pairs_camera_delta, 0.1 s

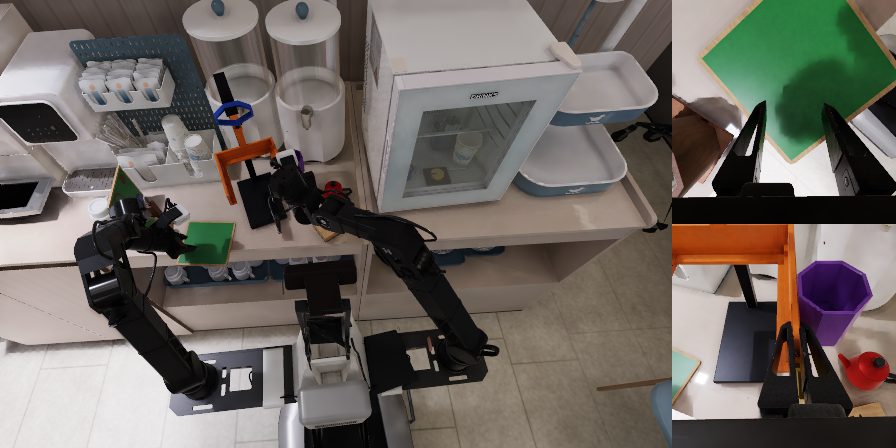R -127 -126 904, -34 -54 77, 93 -33 18, 6. L -410 51 985, 34 9 94, 73 60 -32, 41. Camera 917, -2 -52 -86

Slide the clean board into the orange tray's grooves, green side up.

R: grip=-6 | L: position x=-7 y=+22 z=-9 rotation rx=+6.4 ry=+2.8 rz=+5.7 grip=-1
